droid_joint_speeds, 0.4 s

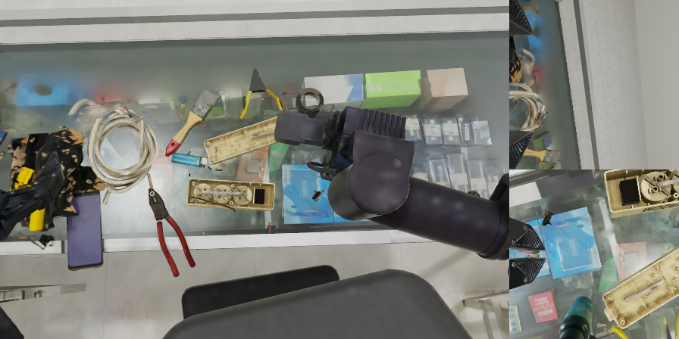R joints -27 -35 63 -118 57 85 93, 325 -157 40, 1 5 -100, 94 -34 -1, 8. L joints 19 8 28 -154 -15 68 -55, 383 333 236, 80 -21 -56, -27 -96 -3, 103. Camera 155 13 867, 22 -3 -97, -14 -99 0

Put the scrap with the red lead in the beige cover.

[-0.26, 0.22, 0.17, 0.08, 0.01, -0.08, 0.12, 1.00, 0.00, 0.00, 0.00, 0.00, 0.00, 0.00, 0.00, 0.00]
